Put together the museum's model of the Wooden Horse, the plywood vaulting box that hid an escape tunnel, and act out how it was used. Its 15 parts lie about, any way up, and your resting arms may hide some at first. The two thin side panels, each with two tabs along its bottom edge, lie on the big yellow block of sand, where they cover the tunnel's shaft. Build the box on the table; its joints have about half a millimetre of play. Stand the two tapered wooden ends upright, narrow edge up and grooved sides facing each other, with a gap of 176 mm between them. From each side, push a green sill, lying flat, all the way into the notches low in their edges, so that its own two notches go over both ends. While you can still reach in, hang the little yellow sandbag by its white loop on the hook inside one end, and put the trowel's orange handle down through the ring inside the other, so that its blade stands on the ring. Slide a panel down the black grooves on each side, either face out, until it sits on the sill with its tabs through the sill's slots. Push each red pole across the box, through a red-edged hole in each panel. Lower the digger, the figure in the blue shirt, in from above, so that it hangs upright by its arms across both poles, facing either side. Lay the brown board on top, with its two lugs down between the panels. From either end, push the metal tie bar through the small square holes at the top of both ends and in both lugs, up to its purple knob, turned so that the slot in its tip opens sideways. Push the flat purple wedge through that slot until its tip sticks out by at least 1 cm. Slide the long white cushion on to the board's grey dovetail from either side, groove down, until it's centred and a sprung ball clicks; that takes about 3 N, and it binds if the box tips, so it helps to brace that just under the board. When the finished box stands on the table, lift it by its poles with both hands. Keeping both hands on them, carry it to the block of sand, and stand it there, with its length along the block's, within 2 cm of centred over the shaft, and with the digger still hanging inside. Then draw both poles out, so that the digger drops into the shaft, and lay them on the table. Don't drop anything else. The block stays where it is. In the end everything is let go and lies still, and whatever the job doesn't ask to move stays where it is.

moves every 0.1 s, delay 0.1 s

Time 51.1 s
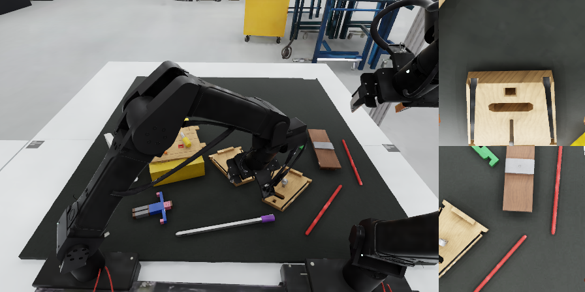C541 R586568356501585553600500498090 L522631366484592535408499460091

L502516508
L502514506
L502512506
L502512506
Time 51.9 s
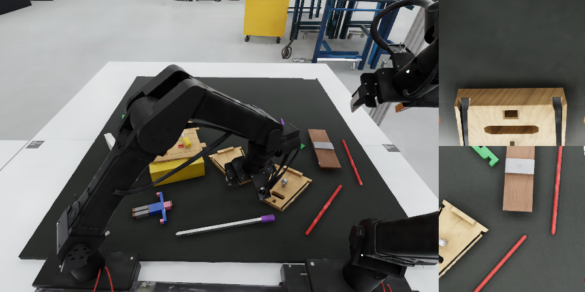C541 R586568356501585553600500498090 L521637368485592535408500460091

L501506503
L502504503
L502503502
L502503502
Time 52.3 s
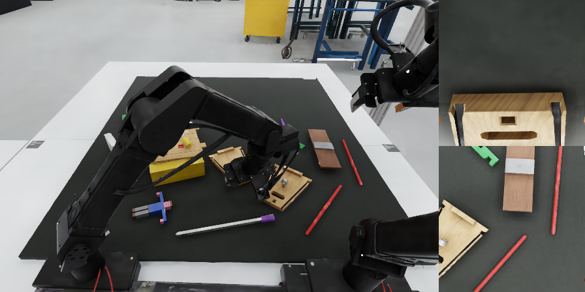C541 R586568356501585553600500498090 L520638368484592535408499460091

L503503502
L502503502
L502502502
L502500502
hold
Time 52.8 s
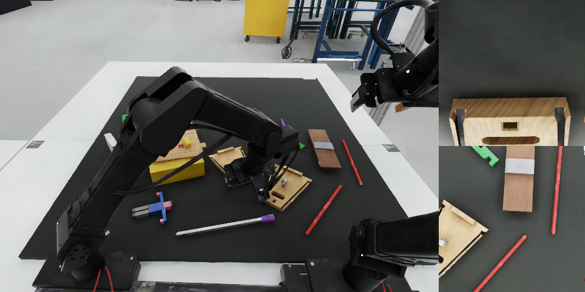C541 R586568356501585553600500498090 L520639369484592535408499460091

hold
hold
L501499500500500500460
L501499500500500500460
L501499500500500499460
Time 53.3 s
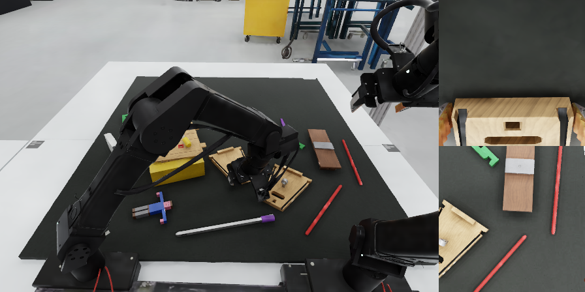C541 R586568356501585553600500498090 L520639369484592535408500460072

L501499500500500500460
L501499500500500500460
L501499500500500500460
hold
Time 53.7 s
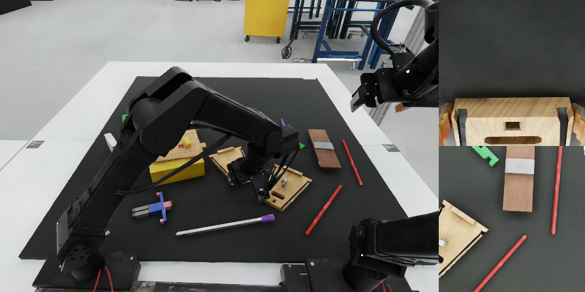C541 R586568356501585553600500498090 L521639369484592535408500460072

hold
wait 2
L498490498499500501490
L496480497498499502490
R500499502 L495467496
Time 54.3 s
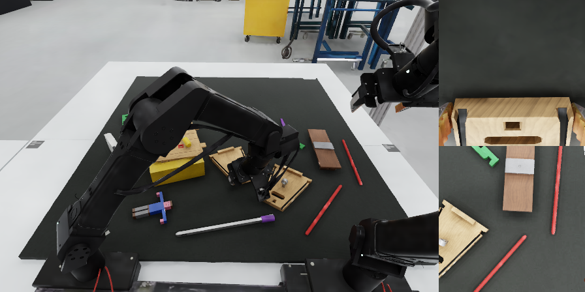C541 R586568356501585553600500498090 L521639369484592535408499460072

R499498504502500501500 L495456496
R491503513505496506500 L494451496
R482508522509492510500 L494446496
R473514530513488515500 L495443496
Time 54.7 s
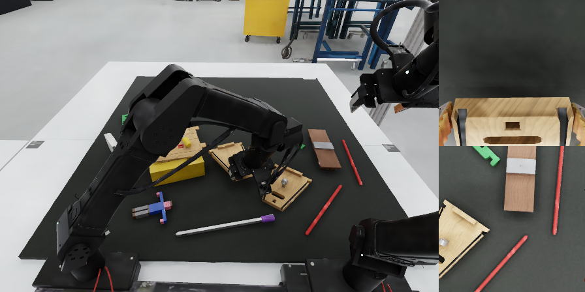C541 R585569356499585553600502499090 L521633369481592533408495460072

R468514536517486517500 L495441496
R473505533516488514500 L495447496501499497490
R471502535518487515500 L495444496501499496490
R467502537519485516500 L494441495501498496490
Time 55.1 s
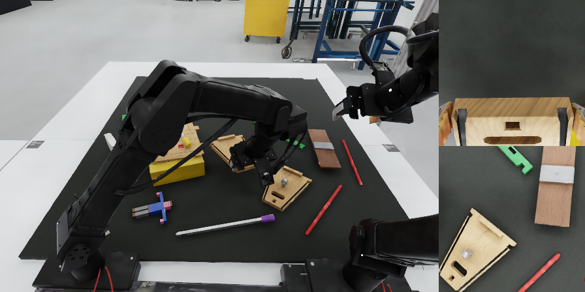C541 R579578362483580558599516507090 L521624369480592532409494460072

R470504532516486514500 L495444496501498496490
R468504533517485515500 L496440498502495493490
R466504536518484516500 L496439499502492490490
R469506531515486515500 L495444499502492490490
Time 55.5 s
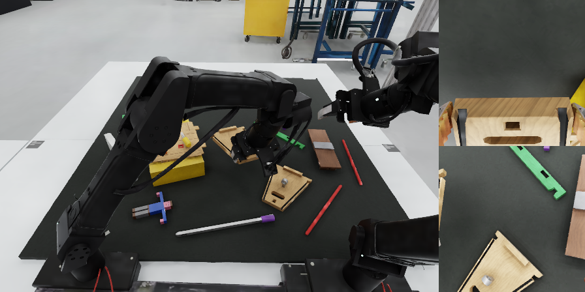C541 R572582369467570564594527519090 L522615370481593532409495459072

R468510531514485516500 L496443502503487485490
R467509531515485516500 L496442504503484481490
R472506525512487513500 L497449503503485483490
R476505518509489511500 L499446505504484480490
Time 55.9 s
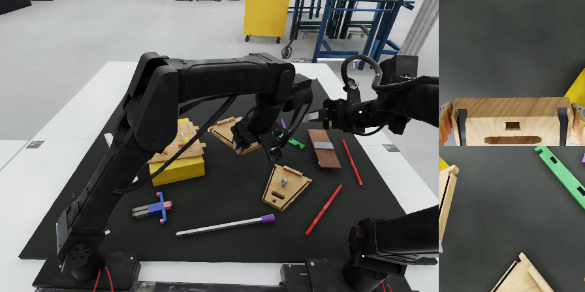C541 R564590375452560564587538531090 L523607372487594532413504451072

R480502514507491509500 L501444506505482478490
R483502510505492507500 L503445507505480475490
R486502507503493505500 L505446510506479472490
R489497505504495504500 L506453511506478470490
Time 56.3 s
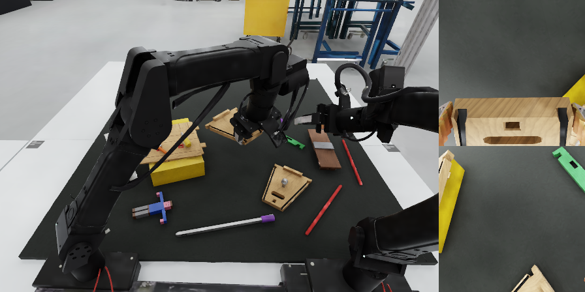C541 R561593378445554564583542536090 L523600375495595532423516439072

R490496504504495503500 L509460513507478469490
R490497503503495503500 L509469512506477469490
R490497503503495503500 L510474513506477469490
R492499502502496502500 L511475514506477468490
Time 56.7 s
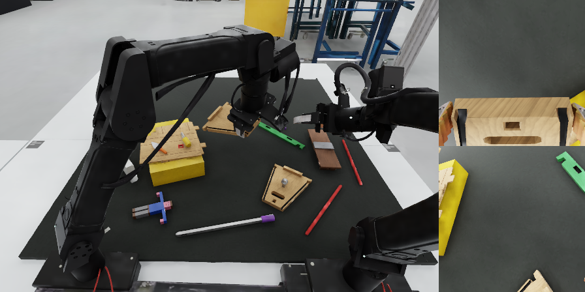C541 R560592379443552564582543538090 L523596378506593535441532426072

R495500502501498502500 L512472515507477467490
R498500501 L514468516507477466490
L514466517508477465490
L514466517508477465490
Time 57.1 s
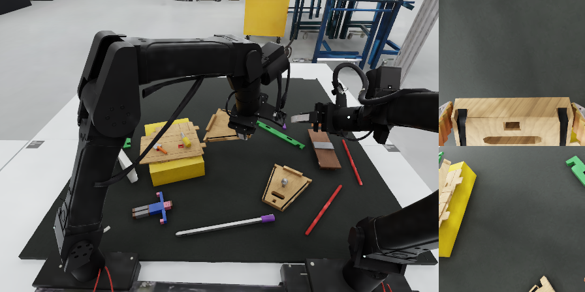C541 R558592379440550563580544541090 L523598382515591539465542416072

L513466517509477466490
L513465518509477466490
L514463518509477466490
L513462519509477465490
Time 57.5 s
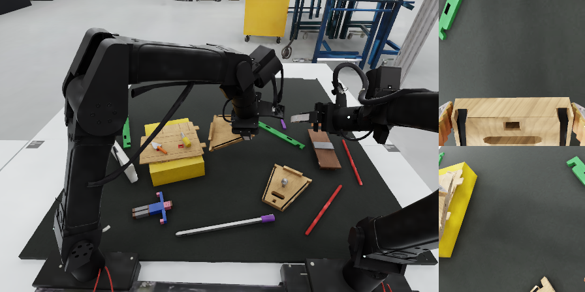C541 R558592380440549563580544541090 L525600385523586546491549413072

L512461519510477465490
L510460520510477465490
L509458521511476465490
L509456522512476465490
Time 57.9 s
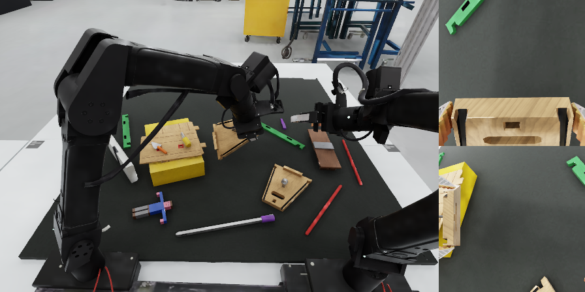C541 R558592380440550563580544541090 L526602388529580552518549415072

L509455521512476465490
L508455521512475465490
L508454521512475465490
L507454520512475465490
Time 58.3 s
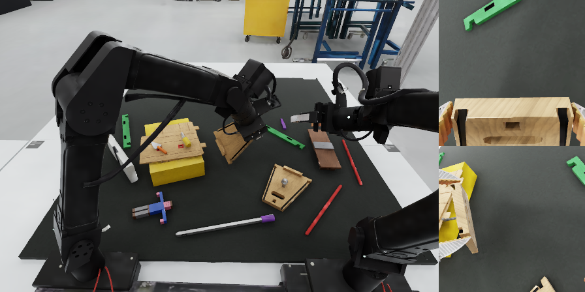C541 R558592380440550563580544541090 L527603392532572561545545423072

L507455519512476465490
L506459519511476466490
L506461519511476466490
L507465518511476466490
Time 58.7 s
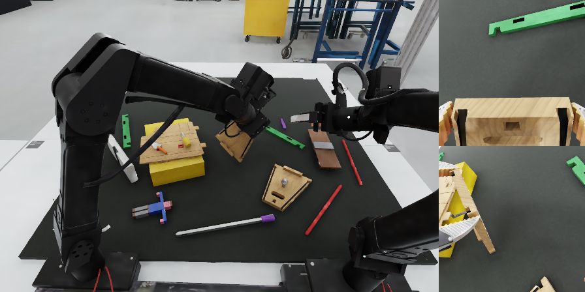C541 R558592380440550563580544541090 L527600397531563571569537437072

L507471516510476467490
L507478515509477468490
L507483514508477469490
L506484513508478470490
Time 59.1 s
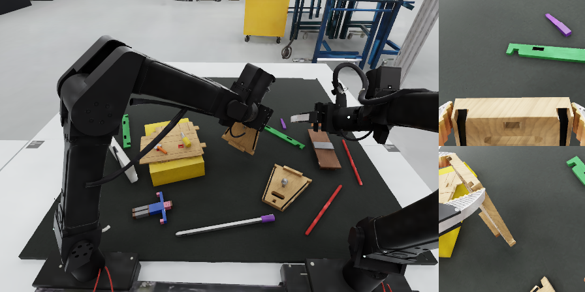C541 R558592380440550563580544541090 L528598402528552581586523455072

L506482513508479471490
L507484510509483474490
L508485509509487477490
L508481507509491481490
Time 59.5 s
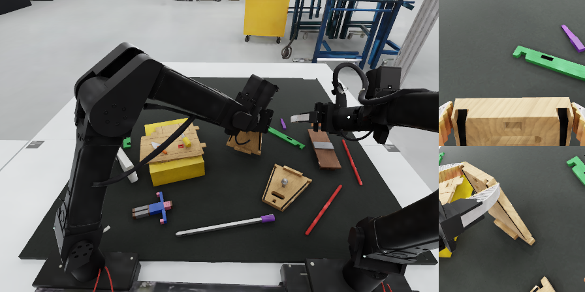C541 R558592380440550563580544541090 L528602404521549585595512470072

L507482504508494484490
L506483502508496487490
L506486501507497489490
L505491500506498490490
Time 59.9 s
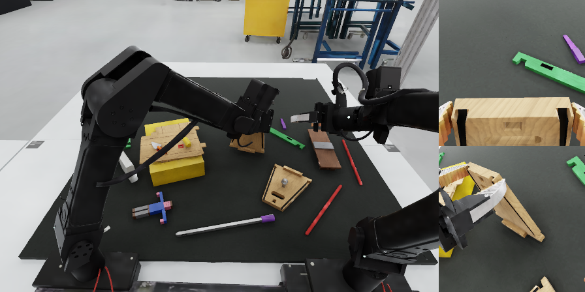C541 R558592380440550563580544541090 L528603406520545587597506475072

L505493499505498491490
L504493499505498491490
L504492499505498491490
L504492498505498492490
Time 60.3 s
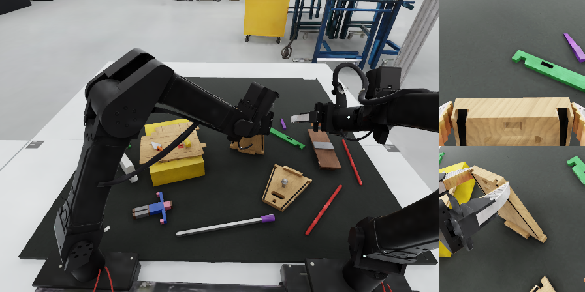C541 R558592379440550563580544541090 L529605406519544587597505476072

L503492498505498492490
L503492498505498492490
L503492498504498493490
L503492498504498493490
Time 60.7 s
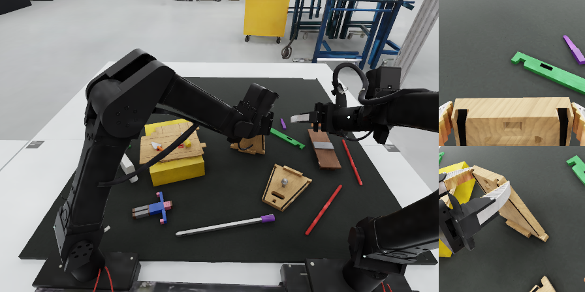C541 R558592379440550563580544541090 L529605406520543588597504476072

L503492498504499493490
L503492498504499493490
L503492498503499494490
L503491499503499495490
